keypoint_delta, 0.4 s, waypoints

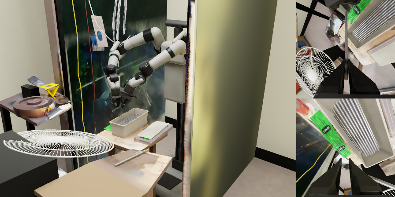R -196 717 1788, 3 100 3, 37 1 -93, 19. L -147 636 1628, -42 91 0, 88 41 23, 7. Camera 853, 0 34 94, 100 0 0

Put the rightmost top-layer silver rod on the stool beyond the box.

R534507508465500481490500485 L482481510509503489520511505
